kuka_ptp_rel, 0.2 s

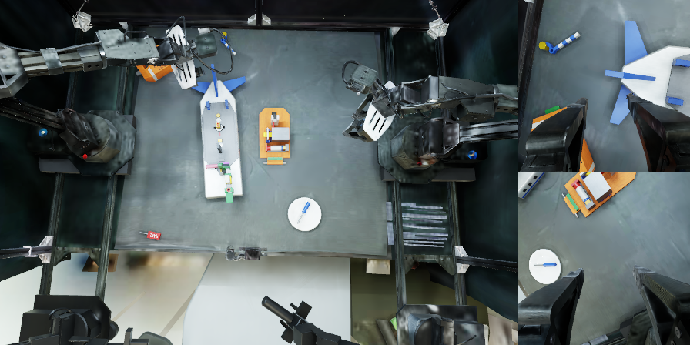R joints -6 -44 45 2 61 29, 13 -237 220, 2 46 -89, 83 -50 -24, 51. L joints 28 -10 37 15 34 4, 209 163 140, 35 -35 -87, -92 -28 -26, 40. Camera -248 -16 963, 18 0 -98, 3 -100 0

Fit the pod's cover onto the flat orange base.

R: PTP_REL {A1 2.05, A2 -2.79, A3 -1.27, A4 -0.38, A5 3.66, A6 -12.14}
L: PTP_REL {A1 9.72, A2 1.00, A3 -0.92, A4 -6.16, A5 5.02, A6 7.86}
L: GRIP(41.0)
